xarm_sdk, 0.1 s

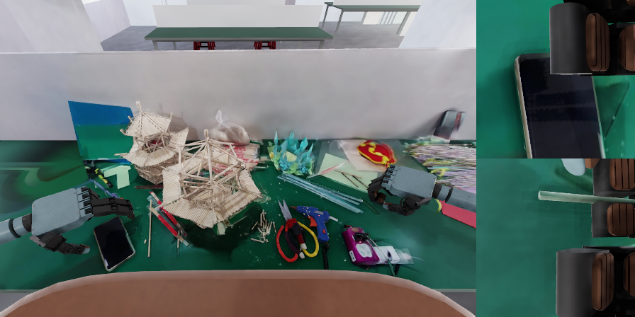R 419 -488 31, -13 -5 -99, -91 -39 14, 6, tips -72 -83 98, -67 -95 100, -45 -106 100, -14 -82 62, 5 -92 54. L 312 390 64, -3 1 -100, 81 -58 -3, 119, tips -79 56 118, -106 188 105, -82 202 100, -12 82 61, 8 91 52. Base. Camera 57 -2 600, 72 -1 -70, -1 -100 0
right.set_servo_cartesian([418.8, -488.2, 31.5, 172.0, 0.1, -67.1])
right.set_gripper_position(33)
right.move_thumb(-72.4, -83.1, 97.8)
right.move_index(-67.3, -95.0, 100.5)
right.move_middle(-45.4, -105.9, 99.7)
right.move_ring(-14.1, -81.5, 61.7)
right.move_little(5.4, -92.2, 53.6)
left.set_servo_cartesian([312.3, 390.5, 64.3, -178.3, 0.4, 54.6])
left.set_gripper_position(687)
left.move_thumb(-79.2, 56.0, 118.1)
left.move_index(-105.9, 188.4, 104.7)
left.move_middle(-81.5, 201.5, 100.1)
left.move_ring(-12.1, 82.3, 60.6)
left.move_little(8.4, 91.2, 52.1)
base.move(0.0, 0.0, 0.0)

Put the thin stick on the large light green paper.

right.set_servo_cartesian([440.1, -484.3, 31.0, 171.7, 0.0, -71.4])
right.set_gripper_position(31)
right.move_thumb(-72.3, -83.2, 97.8)
right.move_index(-67.3, -94.9, 100.4)
right.move_middle(-45.5, -106.4, 100.1)
right.move_little(5.4, -92.3, 53.7)
left.set_servo_cartesian([312.3, 390.3, 64.5, -178.3, 0.3, 54.6])
left.set_gripper_position(697)
left.move_thumb(-79.1, 56.4, 117.9)
left.move_index(-105.7, 188.1, 104.9)
left.move_middle(-81.4, 201.3, 100.3)
left.move_ring(-12.1, 82.5, 61.1)
left.move_little(8.4, 91.4, 52.7)
base.move(0.0, 0.0, -0.1)
